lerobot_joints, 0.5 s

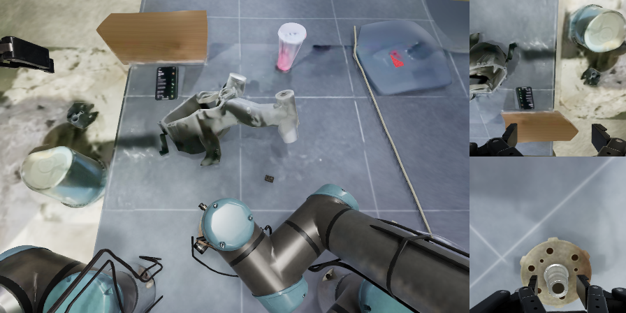R joints 132 -100 145 -145 -89 -7, 163 53 57, 11 13 -99, -76 65 0, 50. L joints 73 -127 112 -103 -81 -15, 371 352 413, 49 2 -87, -2 100 2, 87. Camera 72 2 749, 38 0 -92, 1 -100 0
{"right_j1.pos": 131.8, "right_j2.pos": -100.3, "right_j3.pos": 145.4, "right_j4.pos": -144.9, "right_j5.pos": -88.8, "right_j6.pos": -7.0, "right_grip.pos": 57, "left_j1.pos": 73.1, "left_j2.pos": -127.0, "left_j3.pos": 112.4, "left_j4.pos": -103.1, "left_j5.pos": -80.7, "left_j6.pos": -15.2, "left_grip.pos": 100}

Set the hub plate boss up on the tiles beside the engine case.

{"right_j1.pos": 131.8, "right_j2.pos": -99.6, "right_j3.pos": 145.6, "right_j4.pos": -145.9, "right_j5.pos": -88.8, "right_j6.pos": -7.0, "right_grip.pos": 12, "left_j1.pos": 73.1, "left_j2.pos": -127.0, "left_j3.pos": 112.4, "left_j4.pos": -103.1, "left_j5.pos": -80.7, "left_j6.pos": -15.2, "left_grip.pos": 100}
